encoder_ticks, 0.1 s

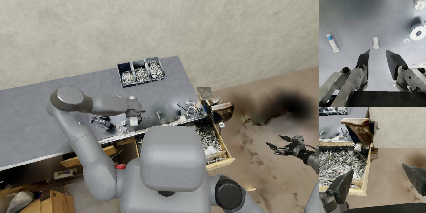R joints -126 39 111 94 40 -23 -75, 304 -565 233, 69 41 -59, 51 -86 0, 88. L joints -56 -56 114 -110 15 -2 47, 487 221 40, 32 11 -94, -23 97 4, 29. Camera -120 31 1181, 52 1 -85, 6 -100 2
612,2497,3309,3113,2508,1788,1194,88,1406,1415,3342,798,2216,2028,2581,29

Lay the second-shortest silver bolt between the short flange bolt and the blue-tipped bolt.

612,2497,3309,3113,2508,1788,1194,88,1382,1412,3362,820,2278,1923,2554,31
